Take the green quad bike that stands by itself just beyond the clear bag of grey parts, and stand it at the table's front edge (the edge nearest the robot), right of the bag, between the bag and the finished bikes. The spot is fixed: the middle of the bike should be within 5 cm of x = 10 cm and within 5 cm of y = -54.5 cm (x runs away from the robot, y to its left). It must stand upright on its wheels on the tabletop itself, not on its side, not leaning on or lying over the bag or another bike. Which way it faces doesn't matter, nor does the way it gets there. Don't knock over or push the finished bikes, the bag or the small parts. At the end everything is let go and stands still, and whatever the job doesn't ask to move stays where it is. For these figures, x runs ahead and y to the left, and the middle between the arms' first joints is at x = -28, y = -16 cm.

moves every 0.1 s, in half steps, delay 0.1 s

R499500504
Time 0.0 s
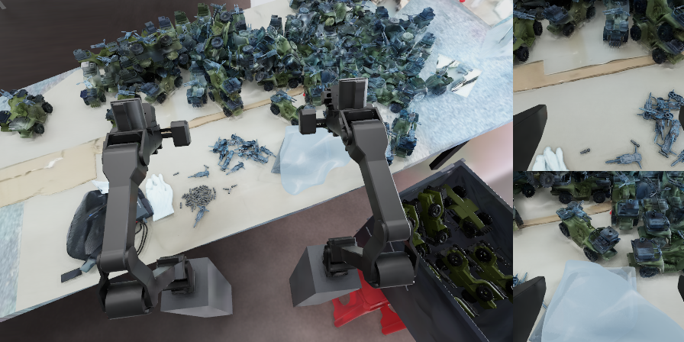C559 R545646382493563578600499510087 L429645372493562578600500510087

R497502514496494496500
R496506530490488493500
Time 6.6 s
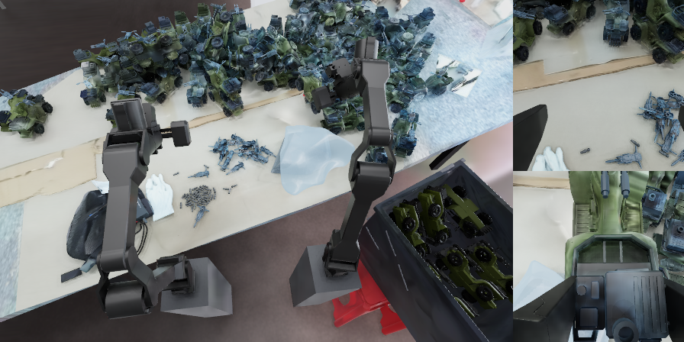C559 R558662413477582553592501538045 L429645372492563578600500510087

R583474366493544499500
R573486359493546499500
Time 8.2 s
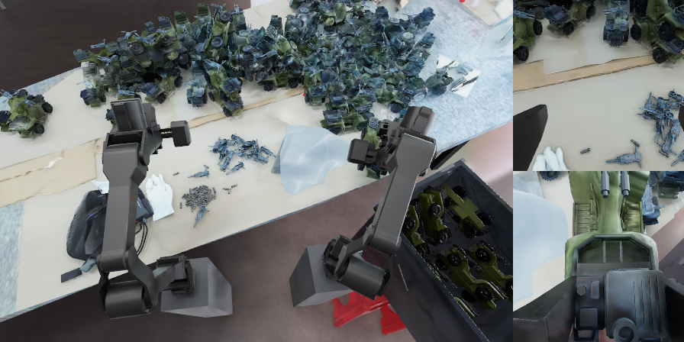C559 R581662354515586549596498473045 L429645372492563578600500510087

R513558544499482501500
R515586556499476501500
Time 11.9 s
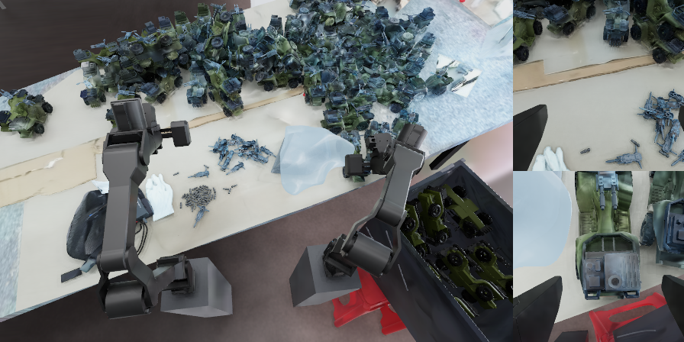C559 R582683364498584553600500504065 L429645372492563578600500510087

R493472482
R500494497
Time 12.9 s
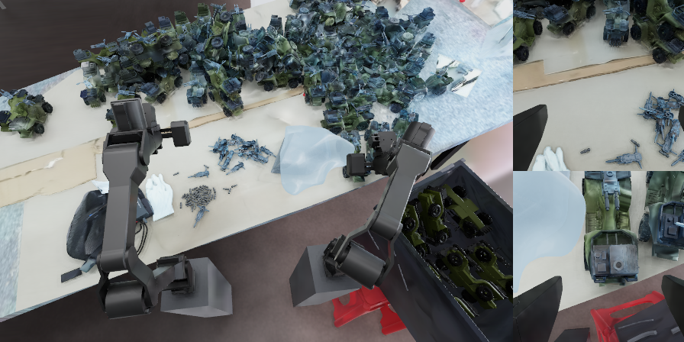C559 R581677360498584554600500504065 L429645372492563578600500510087

hold
hold
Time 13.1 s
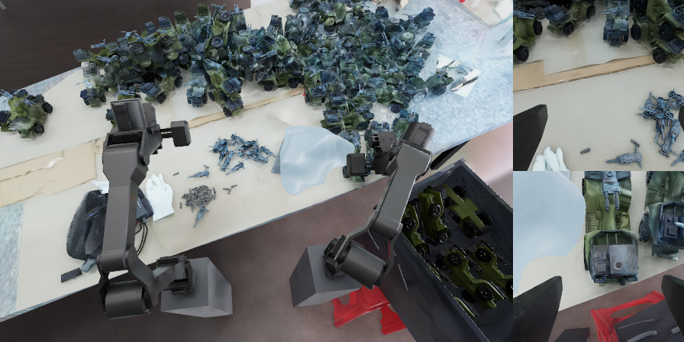C559 R581677360498584554600500504065 L429645372492563578600500510087

hold
hold
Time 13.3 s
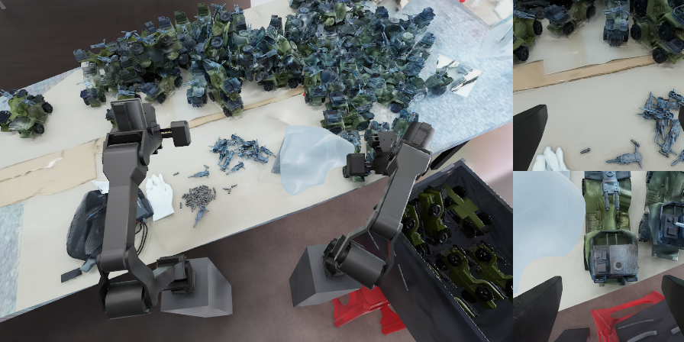C559 R581677360498584554600500504065 L429645372492563578600500510087

done
